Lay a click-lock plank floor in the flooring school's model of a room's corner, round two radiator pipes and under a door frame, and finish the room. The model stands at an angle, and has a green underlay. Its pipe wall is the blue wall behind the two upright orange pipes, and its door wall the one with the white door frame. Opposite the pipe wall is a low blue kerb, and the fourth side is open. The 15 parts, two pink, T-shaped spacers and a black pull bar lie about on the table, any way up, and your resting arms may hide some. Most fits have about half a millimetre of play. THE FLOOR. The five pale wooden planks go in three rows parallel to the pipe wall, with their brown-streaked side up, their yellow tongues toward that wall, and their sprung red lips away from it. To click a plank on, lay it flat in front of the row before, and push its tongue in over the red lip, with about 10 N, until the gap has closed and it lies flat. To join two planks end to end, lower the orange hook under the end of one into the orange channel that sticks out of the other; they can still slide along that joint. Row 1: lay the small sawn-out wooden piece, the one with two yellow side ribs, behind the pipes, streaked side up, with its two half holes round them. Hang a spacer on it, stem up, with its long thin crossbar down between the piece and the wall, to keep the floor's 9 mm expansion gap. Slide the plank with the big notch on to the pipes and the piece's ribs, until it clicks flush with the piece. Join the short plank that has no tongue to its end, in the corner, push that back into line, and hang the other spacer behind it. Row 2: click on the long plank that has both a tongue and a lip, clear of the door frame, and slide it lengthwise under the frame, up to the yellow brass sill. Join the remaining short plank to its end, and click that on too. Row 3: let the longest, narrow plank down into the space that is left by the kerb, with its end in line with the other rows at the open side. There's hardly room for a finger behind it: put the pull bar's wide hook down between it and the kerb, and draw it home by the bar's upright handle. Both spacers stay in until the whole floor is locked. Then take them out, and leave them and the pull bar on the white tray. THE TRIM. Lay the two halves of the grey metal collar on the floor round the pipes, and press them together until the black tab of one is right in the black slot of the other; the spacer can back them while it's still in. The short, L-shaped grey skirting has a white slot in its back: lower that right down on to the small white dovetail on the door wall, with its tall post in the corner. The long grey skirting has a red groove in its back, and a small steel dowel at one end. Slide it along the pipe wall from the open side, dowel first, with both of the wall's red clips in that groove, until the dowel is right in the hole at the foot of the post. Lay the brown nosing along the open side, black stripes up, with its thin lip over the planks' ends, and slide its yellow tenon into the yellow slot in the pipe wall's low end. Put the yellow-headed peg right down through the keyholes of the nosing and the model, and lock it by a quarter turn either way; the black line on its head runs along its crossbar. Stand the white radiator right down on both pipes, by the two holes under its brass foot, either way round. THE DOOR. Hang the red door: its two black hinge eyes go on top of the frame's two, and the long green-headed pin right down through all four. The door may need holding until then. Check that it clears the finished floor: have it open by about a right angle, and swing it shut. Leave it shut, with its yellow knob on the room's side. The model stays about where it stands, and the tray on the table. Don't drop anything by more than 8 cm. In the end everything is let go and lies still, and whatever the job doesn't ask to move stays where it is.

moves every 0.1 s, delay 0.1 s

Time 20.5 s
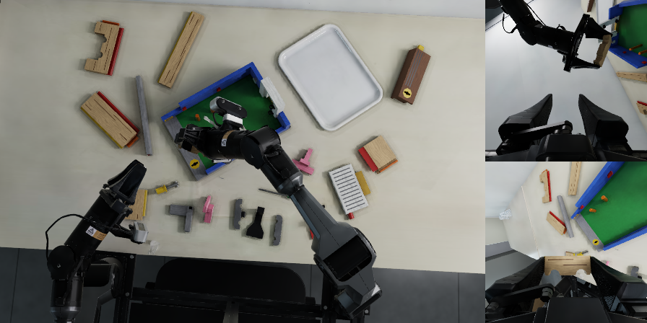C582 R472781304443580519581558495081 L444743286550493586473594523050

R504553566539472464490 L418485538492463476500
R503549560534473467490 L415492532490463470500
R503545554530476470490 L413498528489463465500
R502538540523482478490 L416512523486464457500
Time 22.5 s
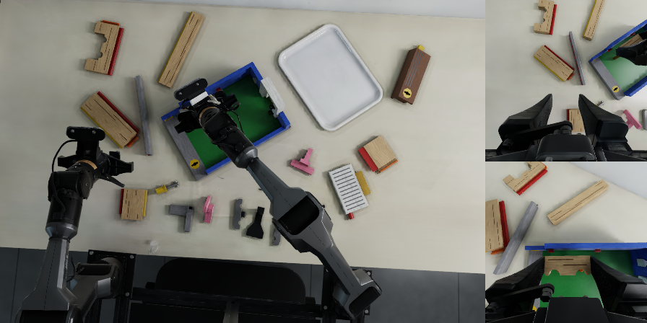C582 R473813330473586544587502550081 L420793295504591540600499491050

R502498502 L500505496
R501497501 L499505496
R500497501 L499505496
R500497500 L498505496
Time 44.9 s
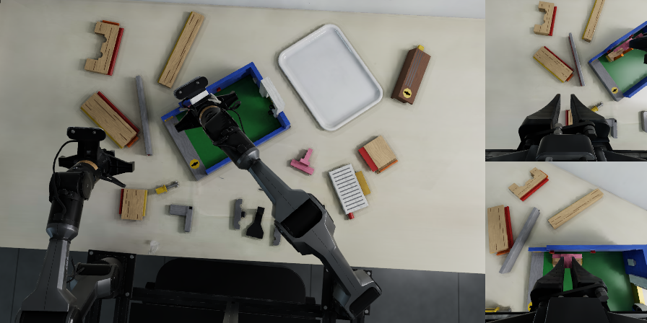C582 R473808330473585546587501550012 L420793295505591542600499492020

R501496502 L498506495497500501500
R501496502 L498506495
R501496502 L499506495
R501496501 L498506495
R500496501 L498505496
R500497501 L499505496
R501496501 L499505495
R500496501 L499505496
R500496501 L498505496
R500496501 L498505496
R500496501 L499505496
R499503505501500502490 L499504496
R497509510502500505490 L499504496
R498514509501500504490 L498505496
R499520505 L498505496
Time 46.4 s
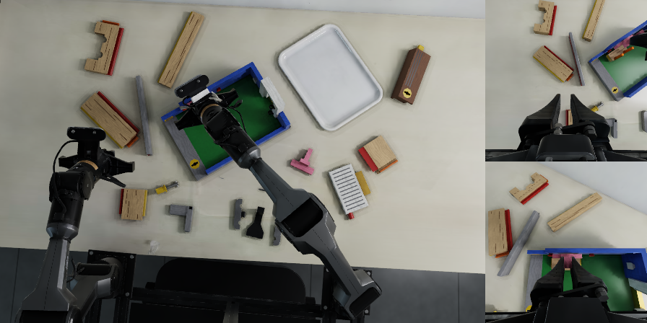C582 R473808332470582548586502550012 L420793295504591541600499492020

R498520501 L499504496
R498518501498500500490 L499504496
R498516501 L499505496
R498514501498500500490 L498505496
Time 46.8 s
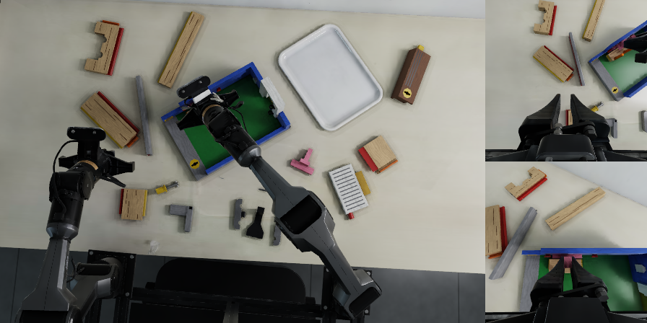C582 R473814332471584546586502550012 L420793295504591541600499492020

R498508501 L498504496
R498504501 L499504496
R498501501 L499505496
R498500501 L499505496
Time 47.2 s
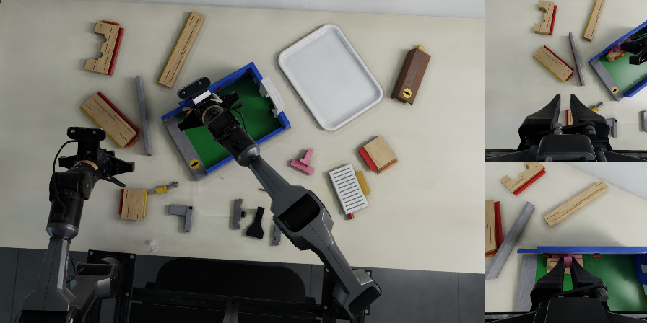C582 R473816332471584546586502551012 L420793295504591541600499492020

R498500501 L498504496
R498501501 L498504496
R498501501 L499504496
R498501501 L499504496
R498501501 L499504496
R498501501 L499504496
R498500501 L498504496
L498504496
L499503497
L499503497
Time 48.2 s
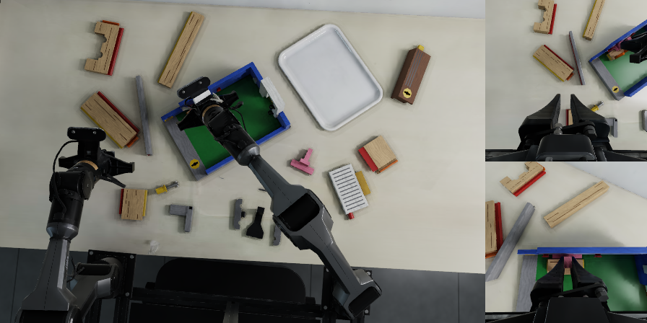C582 R473816333471584546586503550012 L420793295504591541600499492020

L499503497
L499503497
L499503497
L499503498
L499502498
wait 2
R500500500500500500514 L500493505500501500540
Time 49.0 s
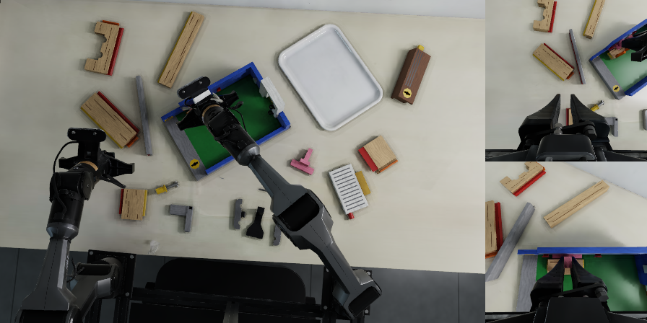C582 R473816333471584545586503550012 L420794294504592540600499492020

R500500500500500500509 L500485510500501499540
R500500500500500500505 L499478530502503499540
R501502499 L498474548504504499540
R502494496 L495481565505505498529
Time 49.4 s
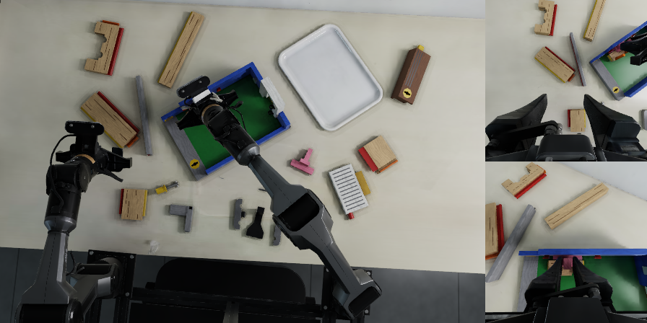C582 R473816333470583546586503550020 L419790301504592539599500489086

R504485493 L493489573505505497511
R507475491 L488501576506505497500
R511467490 L486508576507505497500
R527463493498503498500 L482516575508504498500
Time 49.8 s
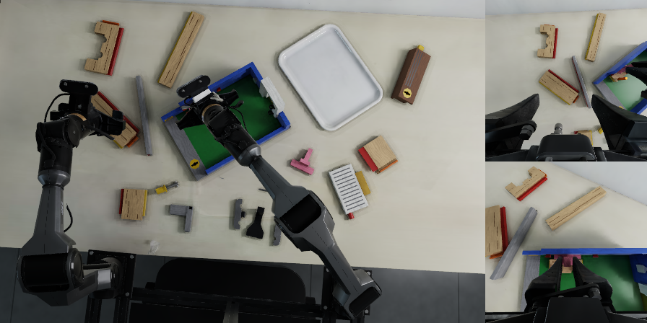C582 R473809332469583547586504550020 L415791325509591541599498484097

R543463497497505497500 L479520574509503498500
R563465499496508497500 L478526568509503499500
R575466500496510497500 L477529562508502500500
R581470495496511497500 L479530552508501500500
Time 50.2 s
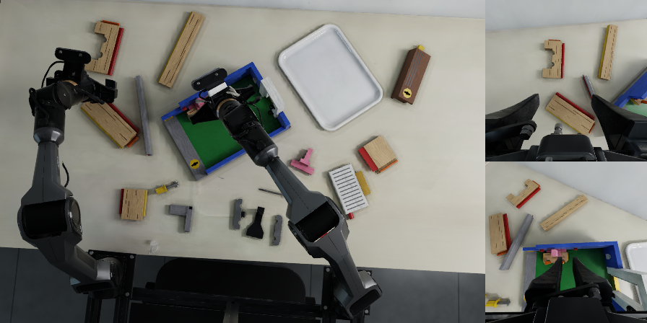C582 R489796333474584547590503544020 L407803346511589545598498480097

R582473491496511497500 L481528544508501500500
R581477483496511497500 L485523535507500500500
R580481478495511497500 L488519529506500500500
R579485472495511497500 L493511521506499500500
